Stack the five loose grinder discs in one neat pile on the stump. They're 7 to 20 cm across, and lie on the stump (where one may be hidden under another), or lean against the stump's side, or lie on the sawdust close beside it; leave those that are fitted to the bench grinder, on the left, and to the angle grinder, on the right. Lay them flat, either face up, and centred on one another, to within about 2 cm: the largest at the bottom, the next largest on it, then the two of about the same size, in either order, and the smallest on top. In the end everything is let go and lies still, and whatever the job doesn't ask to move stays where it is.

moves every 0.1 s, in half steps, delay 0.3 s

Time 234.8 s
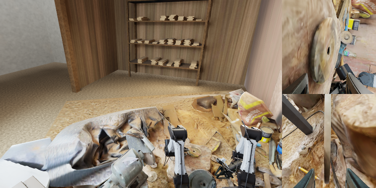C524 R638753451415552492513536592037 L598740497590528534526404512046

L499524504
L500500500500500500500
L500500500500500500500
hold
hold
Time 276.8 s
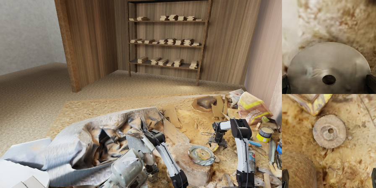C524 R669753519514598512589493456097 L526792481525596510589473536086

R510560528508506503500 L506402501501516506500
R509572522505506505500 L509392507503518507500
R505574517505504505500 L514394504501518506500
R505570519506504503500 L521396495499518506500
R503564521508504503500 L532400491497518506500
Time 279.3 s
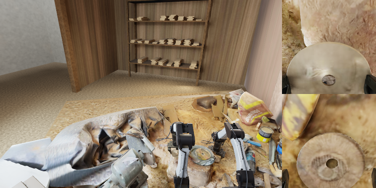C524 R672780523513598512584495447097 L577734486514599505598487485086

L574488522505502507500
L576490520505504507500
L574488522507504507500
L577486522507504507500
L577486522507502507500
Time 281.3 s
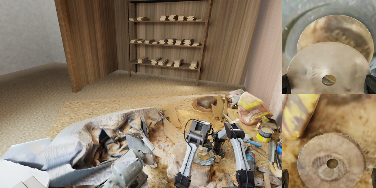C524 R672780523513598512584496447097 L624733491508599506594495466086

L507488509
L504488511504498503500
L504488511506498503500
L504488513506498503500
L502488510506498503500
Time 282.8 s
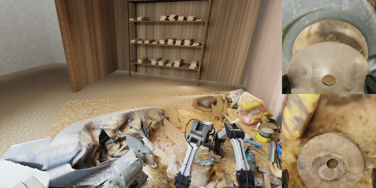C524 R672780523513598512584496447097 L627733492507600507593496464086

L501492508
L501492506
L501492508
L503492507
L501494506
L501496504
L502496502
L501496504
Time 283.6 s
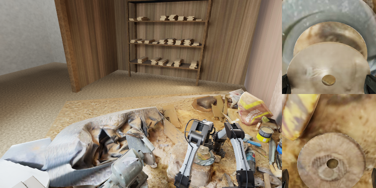C524 R672780523513598512584496447097 L627732492506599508593497465086

L501496504
R500502498 L501516504
R500504498 L499536504
R503506496 L499546504
R503508496 L498552502
R503506496 L499540504
R501506496 L501530506
R499504496 L501524506
R499502496 L499524506
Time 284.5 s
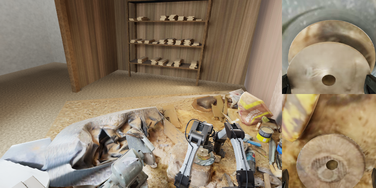C524 R673780523513598513584496446097 L626739491505600506594497465086

R499502496 L497526504
R499502496 L498528502
R499502496 L498522502
R499502496 L496518501
R499502496 L496518501500498500514
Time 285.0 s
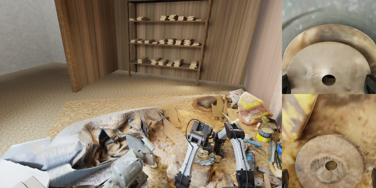C524 R673781523513598513584496446097 L627742492506600508594497465086

L496518501500498500513
L496518499500498502509
L496514497
L494514499
L494514499
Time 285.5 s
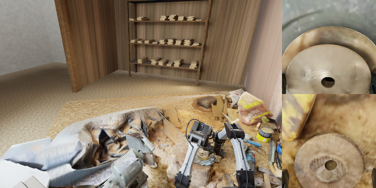C524 R673781523513598512584496446097 L627743492506599508594497465098

L494514499
L494514499
L492490499
L490464500
L477442503
L469422507
L443428513504492501500
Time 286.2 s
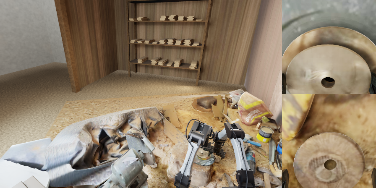C524 R673781523513598512584496446097 L627743492506600508594497465098

L420436520506488501500
L412448521508488501500
L404466515505488505500
L407478512505490507500
L407480514505492505500
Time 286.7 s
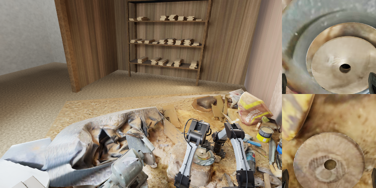C524 R673781523513598512584496446097 L617736495504600508596498472098

L433476512508496503500
L434472518510496502496
L432472522512494502500
L416474521512492502500
L430474519510494502500
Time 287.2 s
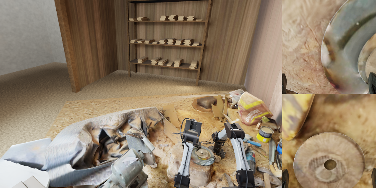C524 R673781523513598512584496446097 L601737497499600506598502480097

L432474520510494504500
L432476520510496504500
L418478520510494504500
L431478515510494504500
L428476517512494504500
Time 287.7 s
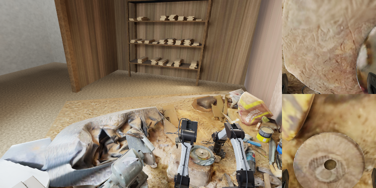C524 R673781523513598512584496446097 L588737500496600508599504487095

L430474519512496504500
L418476522512494504500
L432474518510494504500
L430478517509494506494
L430482517509494506494
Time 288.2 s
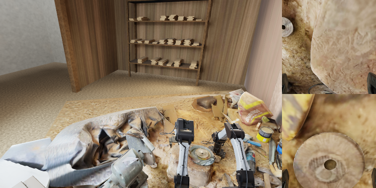C524 R673781523513598512584496446097 L573738503494599508600507495095

L418486522509492506500
L430486519509494506500
L432502520507494507500
L436516522507494507500
L427530525507490507500
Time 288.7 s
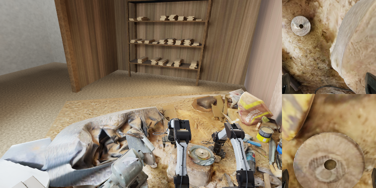C524 R673781523513598512584496446097 L557738505490599509599509504089

L438522521505492507500
L445532518507490507500
L453542519507490509500
L448560520507486509500
L458548512505488507500
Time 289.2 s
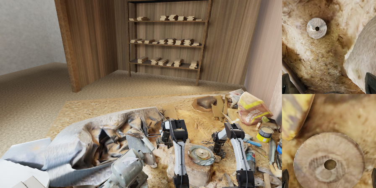C524 R673781523513598512584496446097 L546744507486599509598513512089

L460552510505486507500
L466556513509486507500
L465572517509484507500
L470558508507486507500
L470556509507484507500
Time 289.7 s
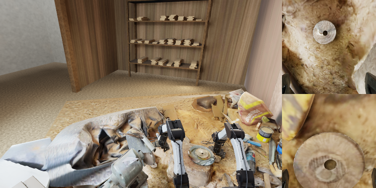C524 R673781523513598512584496446097 L540755509482598510597516518089

L471556516509482507500
L467568519511480510500
L472550514507484507500
L477542517509486507500
L480532521511488508500
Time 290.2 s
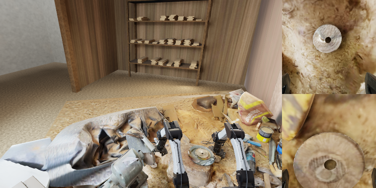C524 R673781523513598512584496446097 L537771509478597508595519526089

L482534522509488506500
L485532518507490505500
L489522520507492505500
L490514523509492506500
L492510523509494506500
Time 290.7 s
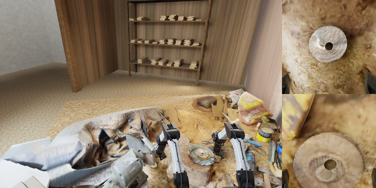C524 R673781523513598512584496446097 L535781509476597507592521532089

L493510519507494505500
L493508517505496505500
L495508517506496503500
L497508518506496503500
L498504516506496503500
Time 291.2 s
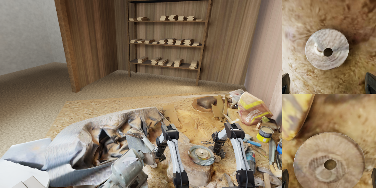C524 R673781523513598512584496446097 L534786510474596507591522536089

L498500516506498503500
L498494516
L498492516
L498494514
L498494512
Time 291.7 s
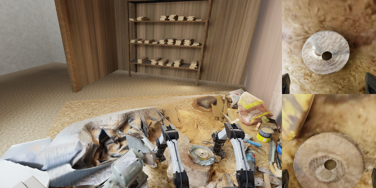C524 R673781523513598512584496446097 L534788510474596508590521537089

L498494512
L498494512
L498494512
L498494510
L498494510
L498494510
L498494510
L498494510
L498494510
L500494510
L499496508
L499496504
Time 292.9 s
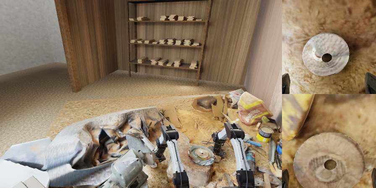C524 R673781523513598512584496446097 L534787511473596509590522538089

L499498504
L499498504
L499498504
L499498504
L499498504
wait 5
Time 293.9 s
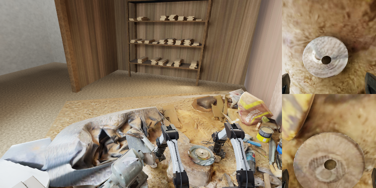C524 R673781523513598512584496446097 L534787512473596510590522538089

R500506500
R500512500
R500512500
R500518500
R500524500
R498524498
R499530496
R499536492
R499536492
R500538488
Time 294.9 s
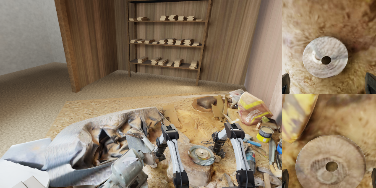C524 R673781524513598514584496446097 L534787512473596510590522538089

R498538488
R500536488
R498538486
R499540482
R499538484
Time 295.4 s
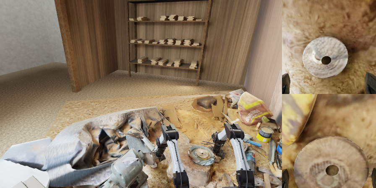C524 R673783524513598514584497446097 L534787512473596510590522538089

R499538482
R499540482
R499536482
R497538481
R497540479
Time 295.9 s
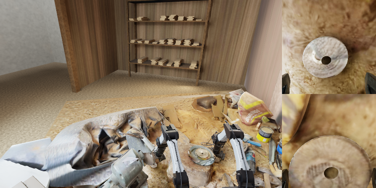C524 R673785523513598514584497446097 L534787512473596510590522538089

R497540479
R498542475494500501500
R498546471492500501500
R500500500500500500500
hold
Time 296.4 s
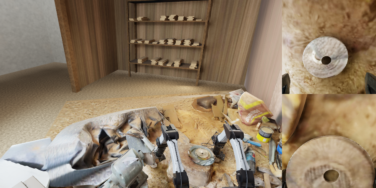C524 R673787523513598516584497446097 L534787512473596510590522538089

R500500500
hold
R500500498500500500480
R500500498500500500480
R501500496498500500487
R501500496498500500488
R501500496498500500488
hold
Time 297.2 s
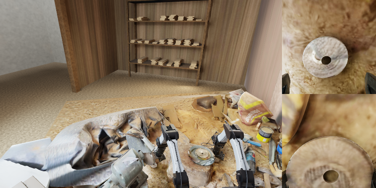C524 R673786523513598516584498446091 L534787512473596510590522538089

R501500496
R501482496
R501464496
R500438498
R500418500500498498490
R499402504502494498490
R499398504502492498490
R498402498500492498490
R491406491498490498490
R486408484498488498490
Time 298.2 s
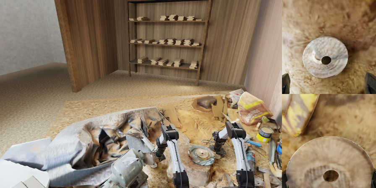C524 R673773523513598516585498447091 L534787512473596510590522538089

R485408481498488498490
R477408478498480498490 L498506502497502504500
R469410479499472496490 L496512501497502506500
R466412474499466496490 L494520501497504508500
R460416471499464496490 L492526497494506509500
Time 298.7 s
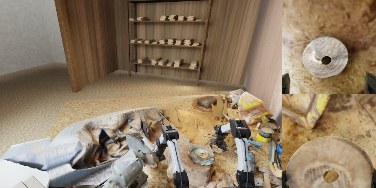C524 R672755522513598518588497452091 L534787512473596510590522538089

R456418469499464496490 L490528496494506509500
R453420466499462496490 L490524502496506510500
R464446474499472496490 L491516503499506508500
R456456469499474496490 L493508503499506506500
R447464463499476496490 L496506499
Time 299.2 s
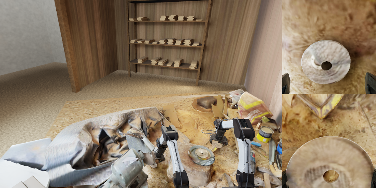C524 R665738517511597521595495471091 L533791513468595508589527536089

R442462458499474496490 L498504500
R433462461503478496490 L498506498
R433466461505482497490 L501506496
R441478462503486496490 L500506498
R439488462503490496490 L501506496
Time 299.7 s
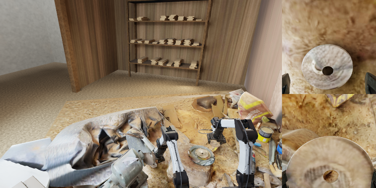C524 R654730510509597522599494487091 L532791513467594509589528536089

R437492462503494496490 L501506496
R442494467503496496490 L499506496
R442492469505496497490 L499506496
R451492474507498497490 L499506496
R455494475507498497490 L499506496
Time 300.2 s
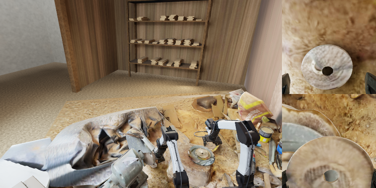C524 R639729500507597522600493499091 L532791513467594509589528535089

R462492482507500497490 L501506496
R469492489506502499490 L501506496
R475492492506502499490 L501506496
R481492495506502499490 L501504496
R483492495507502497490 L501504496
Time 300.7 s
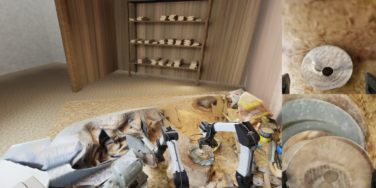C524 R630729495507597522600492504091 L532791513466594509589529535089

R484492498507502497490 L500502498
R486492496506502499490 L500504498
R486492496506502499490 L501504496
R488492498506502499490 L501502496
R491490503506502499490
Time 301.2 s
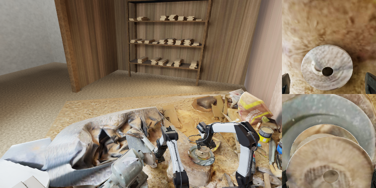C524 R627729493508597523599491505091 L532791513466594509589529534089

R497490504506502499490
R501490506506502499490 L501502496
R501492506506502499490 L501502496
R501492506506502499490 L501502496
R501492506506502499490 L501502496
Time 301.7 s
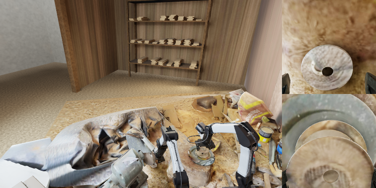C524 R625729492507597523599491505091 L532792513466594509589529534089

R501492508506502499490 L501502496
R499490508506502499490
R499490508506502499490 L501504496
R499490508506502499490 L501502496
R499490508506502499490 L501502496
R499490508506502499490 L501502496
R499490508506502499490 L501502496
R499492508 L501502496
R499494508 L501502496
R499496506
R497496506
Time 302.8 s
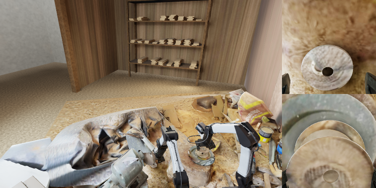C524 R625729492508597524599490504091 L532792513466594509590529534089

R497496506
R497498506
R497498506
R497498506
R497496506
R497498506
R497498506
R497498506
R497498506 L498506500
R497498506 L496512501
R497498504 L496512501
R497498504 L493512505
L490508511
L490504513
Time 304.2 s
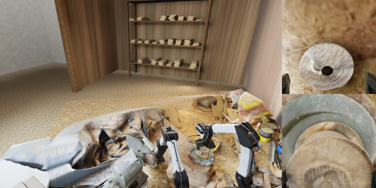C524 R625728492509596525599490504091 L532794512466594508590529533089

L490506515
L489506519
L489504519
L500500500500500500500
L500500500
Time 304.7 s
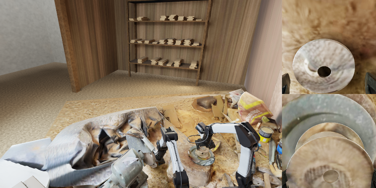C524 R625728492508596525599490504091 L532796511466594507590530532089

hold
L496500499
L491498503500498502490
L487496508499498504490
L484496512499498508494
L481494519499498508500
L481498517499500508500
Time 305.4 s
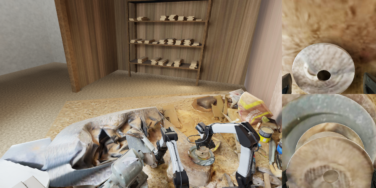C524 R625728492508596525599490504091 L532797512465593507589531532080

L484504512499500508500
L485510504499500506500
L488512502
L500500500500500500500
hold
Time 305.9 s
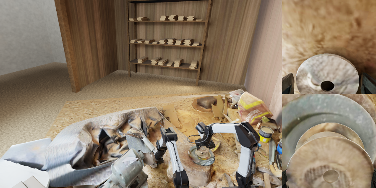C524 R625728492508596525599490504091 L530797513462592507588534532080

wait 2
R498518502 L496506497501500496500
R495536505 L495510495501500494500
R497542504 L497508495501500494480
R501552496 L500508498501500494480
R506554489492500497490 L498506498501500494489
